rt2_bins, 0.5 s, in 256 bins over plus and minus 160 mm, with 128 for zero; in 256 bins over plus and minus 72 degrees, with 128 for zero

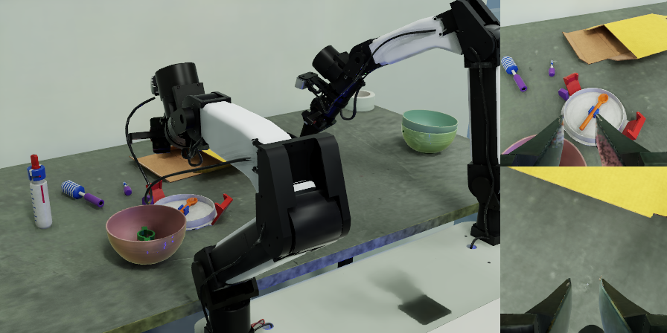R 417 -148 116, 46 29 -84, 46 -89 -5, 19. L 272 248 229, 85 -26 -46, -29 -96 0, 24. Camera -640 667 592, 78 -49 -38, -53 -85 0

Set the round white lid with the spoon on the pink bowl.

0 117 234 120 133 119 173 198 128 128 129 127 128 127 186
